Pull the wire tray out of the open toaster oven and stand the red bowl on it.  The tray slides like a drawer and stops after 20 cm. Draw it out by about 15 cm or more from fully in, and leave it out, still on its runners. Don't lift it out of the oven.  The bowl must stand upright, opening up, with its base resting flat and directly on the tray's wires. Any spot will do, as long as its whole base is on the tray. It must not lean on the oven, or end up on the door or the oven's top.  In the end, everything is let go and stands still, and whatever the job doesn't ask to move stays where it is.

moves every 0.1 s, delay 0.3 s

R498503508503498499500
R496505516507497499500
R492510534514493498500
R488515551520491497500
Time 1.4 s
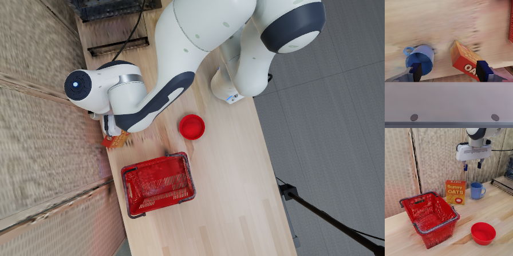C586 R434696281500600497491503600082e536590318

R483519567526488495493
R479521576531487494493
R476522581533485493493
R474523581534485493500
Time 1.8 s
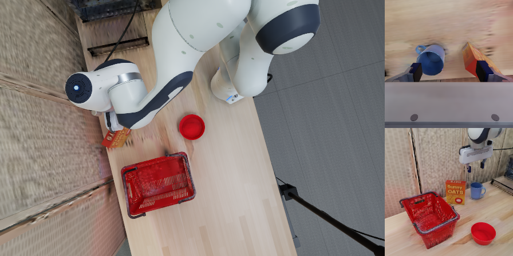C586 R433699290500600510484490598081e534590318

R474523581534485493494
R473522581535486494500
R473523582535486494494
R472523584535486495500
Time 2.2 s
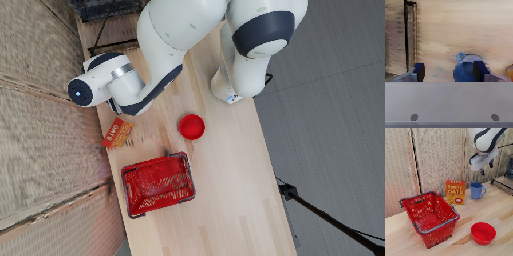C586 R427707316500589545465458584071e524592317

R471525586534486495494
R471527588532487495500
R471529588530488496494
R471531588527489497500
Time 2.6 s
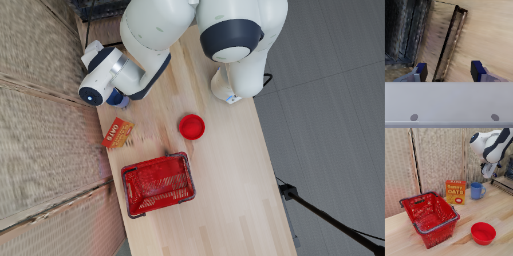C586 R421714341495569572450436558064e511596316

R471531586524490498495
R472531585521491498500
R472528580516493499500
R473526576513494499500
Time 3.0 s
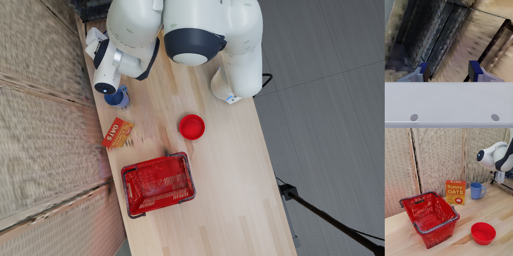C586 R416723366487548587441426532057e496603318

R474522569509496500500
R475519563506496500500
R478515550503497501500
R481511540
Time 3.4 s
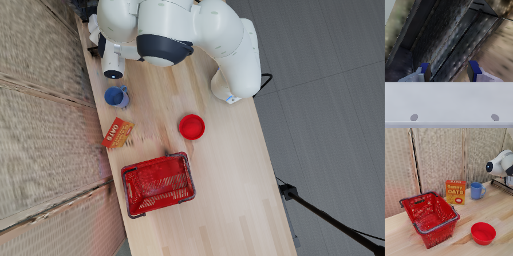C586 R411729387484535592438423518056e485612321

R485507524
R488504513
R491502505
R493501502
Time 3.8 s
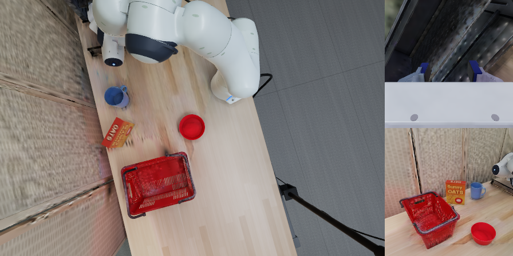C586 R407733402483531594438423514056e478619325

R495501503
R498501503
R500501503
hold
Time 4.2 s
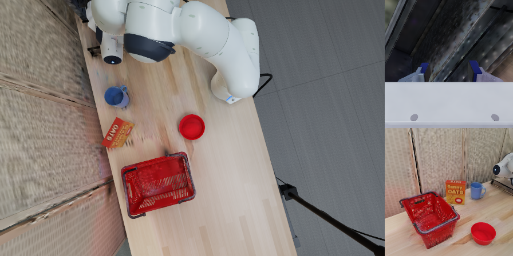C586 R405734403481531593438423513056e477620325

hold
hold
hold
R499500505
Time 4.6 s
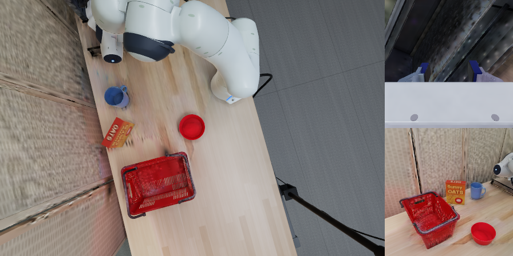C586 R405734404481531593438422513056e477620326

R498501511
R497501517500500500495
R496502521500501500495
R496503519
R496503515
R496502509
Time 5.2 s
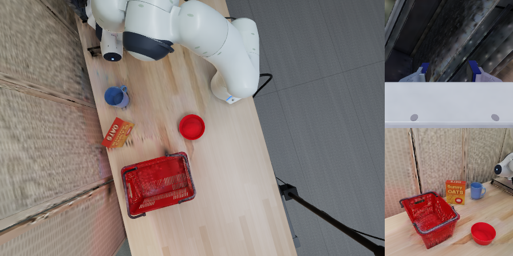C586 R404734407481531593439422513051e476621327

R497502504
R498501501500499499495
R499500500500499499495
R499500500500500499490
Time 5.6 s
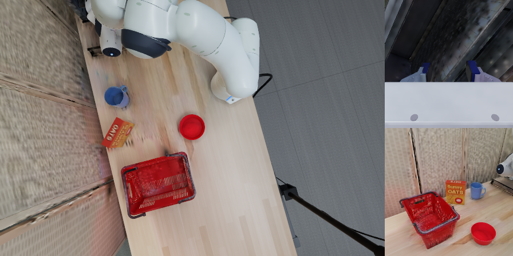C586 R404735411481531593439422514051e475623329

R500499500500500499490
R500499500500500499490
R500499500500500499490
R500500500500500499490
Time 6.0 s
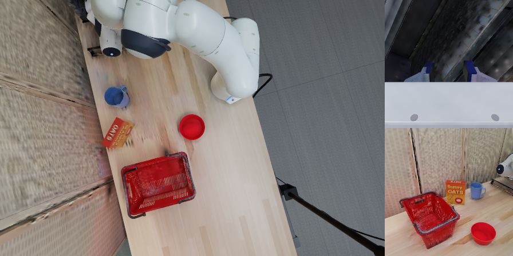C586 R403735411481531593439422514041e475623329

R500500500500500499490
R500500500500500499490
R500500500500500499495
R500500500500500499495
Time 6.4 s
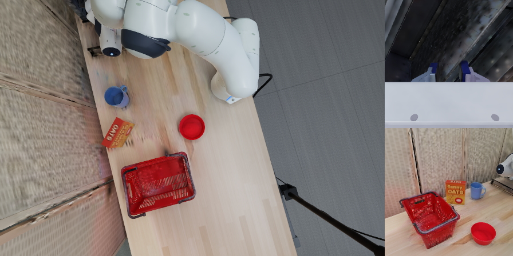C586 R403735411481531593439422514029e475623329

R503500490500500499495
R505500480499500499505
R508500462498500499500
R512500445496500499500
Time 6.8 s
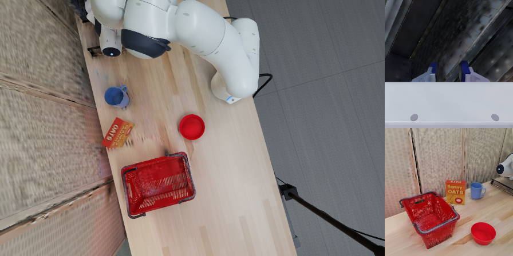C586 R403735411481531593439422514029e475623329

R516500428494500498500
R518500417492500497500
R519500413490499497500
R519500412489499496500
R518500416489498495500
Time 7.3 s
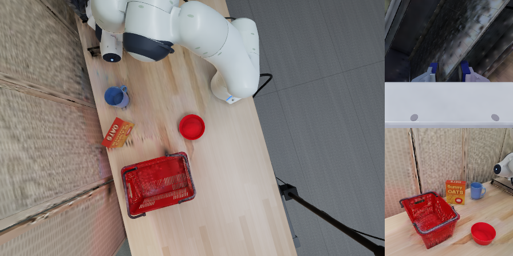C586 R405735402482534592439422516029e477620325

R517500420490498495500
R514499433492497494500
R512499445494497494500
R508499462496497494500
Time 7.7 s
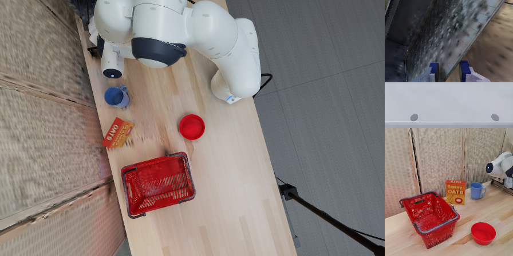C586 R410735379483544588440424526030e483613320

R505499474498497495505
R504499482499497495500
R503499485499497495500
R503499486499497495500
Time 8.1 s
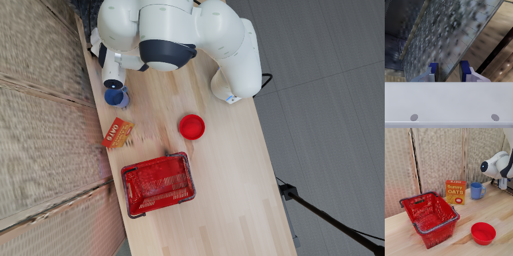C586 R412735370483548586440426529031e486610317

R503499486499497495500
R503499487500497495500
R502499490500497496500
R501499494501497497500
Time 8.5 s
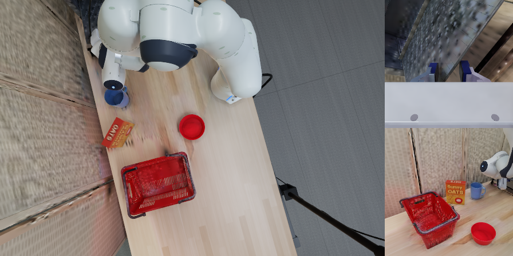C586 R413735368483549586439427530031e487610317

R500499498501498497500
R500499501501499498505
R500499502
R500499502
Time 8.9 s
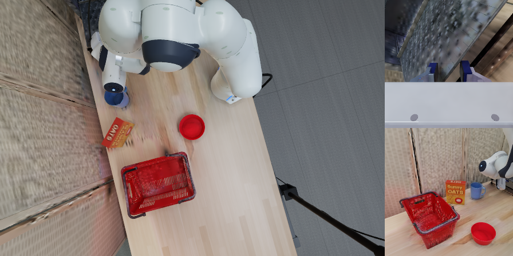C586 R413735365483550585437428529033e488609317

R500499502
R500499502
R500499502
R500499502
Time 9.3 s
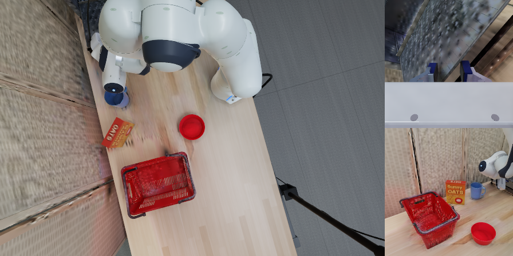C586 R413735365483550585435429528033e488609316

R500499502
R500499502
R500499502501501501523
R500499502501500501523
R500499503500502503515
R501499505500504505500
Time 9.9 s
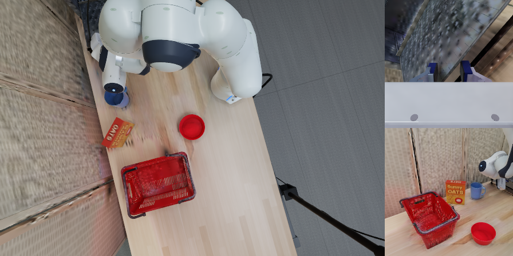C586 R413735365482550585433431527041e488609316

R501499505500504505500
R501499505500504505500
R502500504499503504500
R504497494499504504500
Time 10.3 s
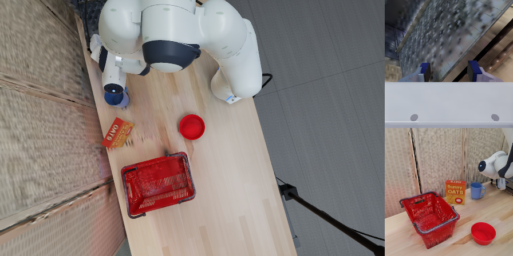C586 R413735364482550585432431526056e488609316

R505493483498505503500
R512487467496509504500
R517481452494513506500
R527478443492519509500
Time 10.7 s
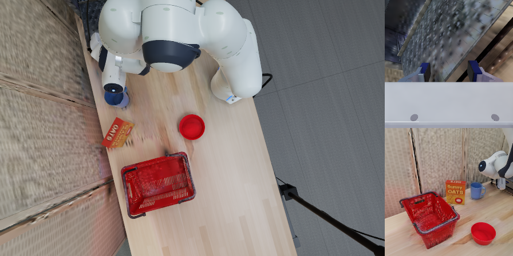C586 R413735365484549585436429529056e489608316

R536477440490524511500
R542477442488528513496
R545477445488529513500
R546478446487530514495
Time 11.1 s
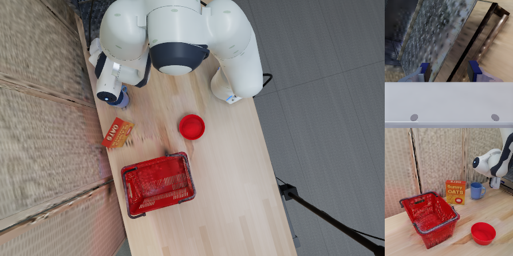C586 R417730351494555583449427545056e493605313

R547480445487530514500
R549483441488530514500
R551485437488530514500
R554489432488530514500
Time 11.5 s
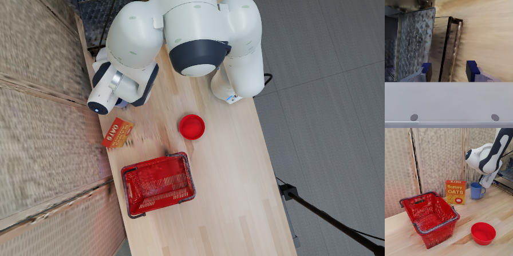C586 R427726336509564576473428564051e500601311

R556492429488530514500
R557494428488530514500
R557495428488531514500
R556496427487531515495
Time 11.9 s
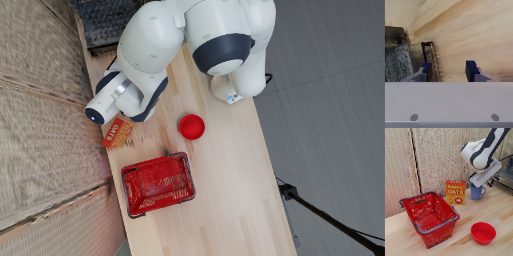C586 R442723314522577559510438578050e511596310

R555497427487531516495
R555497427486530516500
R555497428486530516500
R553501432487530516500
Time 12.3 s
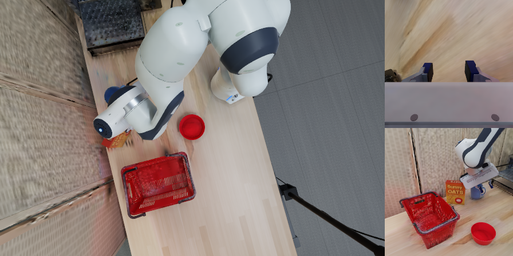C586 R457723294528585544538448577047e519593309

R551504436488529516500
R545522450490524513500
R540538463492520511500
R531552481494514507500
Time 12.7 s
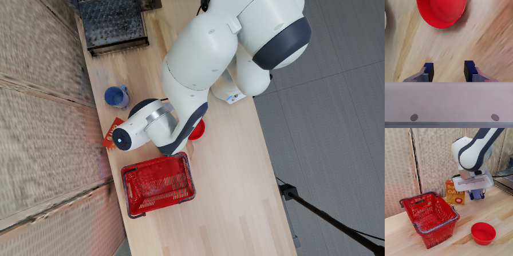C586 R472723271525594524567465566046e528591310

R523560493496509504500
R514554498498505501500
R509545499499503500500
R504529497
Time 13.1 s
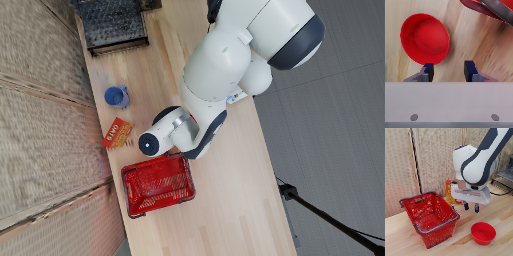C586 R484732260518598512581478554046e530592307

R500516497
R498507497
R496503496
R496502496
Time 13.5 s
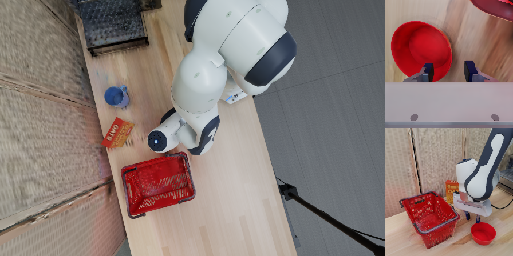C586 R488744261519598510583478551046e521594301

R496502497
R497502497
R498502498
R499502499
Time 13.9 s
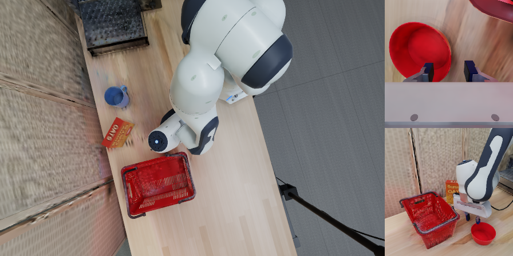C586 R487745261518598510583479551046e519595300

hold
hold
hold
hold
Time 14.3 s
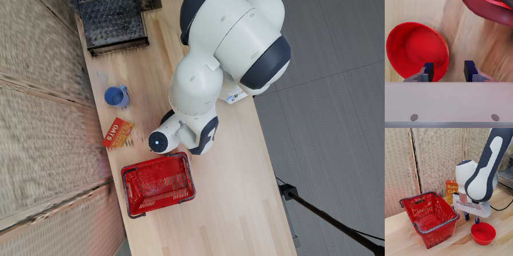C586 R487745260518598510583480552046e519595300

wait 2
R501508502500500500495
R502517504500500500495
R503527507500500500495
R505535509
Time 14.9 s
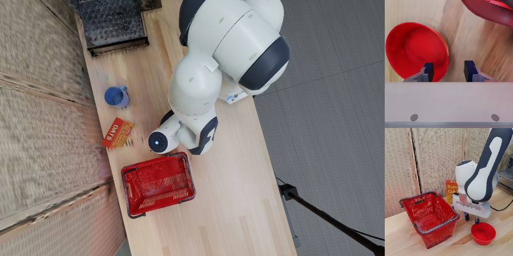C586 R487746260518598510583480552045e518596299

R506534509
R506530507
R505519504500500499491
R502510501500500499491
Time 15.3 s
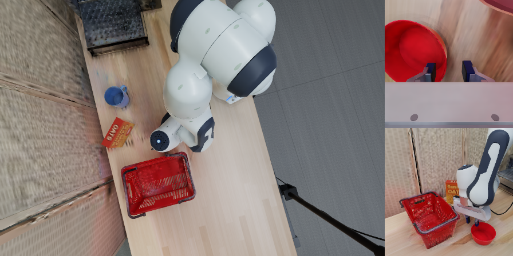C586 R487753262517598510583480552039e512599296

R500503499500500500495
Re503500497
hold
hold
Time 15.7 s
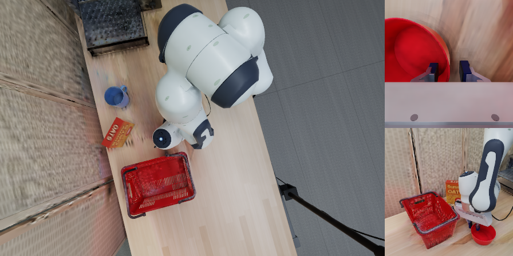C586 R488758263518598511583479552031e507602293

R501499500499501500470
R501499500499501499470
R501499501499501499484
hold
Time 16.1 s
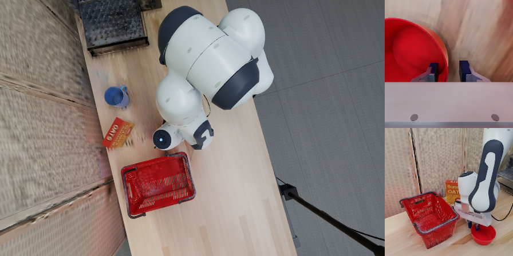C586 R488758263517598511583480552024e507602292

hold
hold
R501491501
R501482501
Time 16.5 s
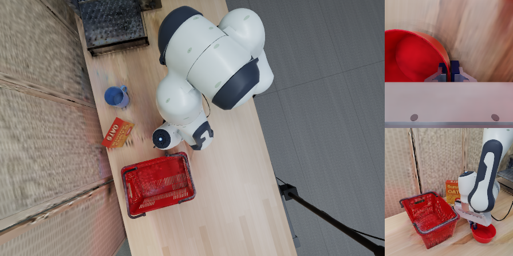C586 R488758263518598510584480551004e508602292

R501469501
R501456503
R500453505
R500455507
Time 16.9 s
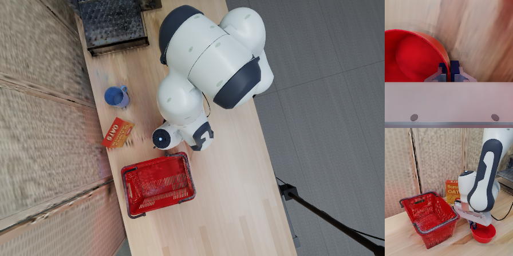C586 R488757262518598509583480552004e509601293

R501467508
R502479509
R502489508
R502494507
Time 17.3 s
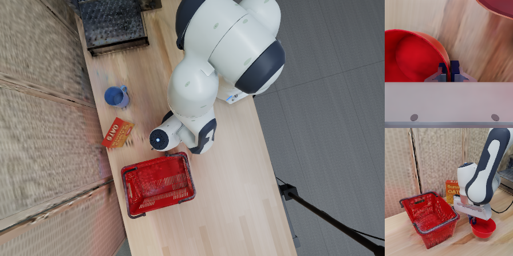C586 R488747261518598509583480552004e517596299

R501496505
R500497502
R499498500
hold
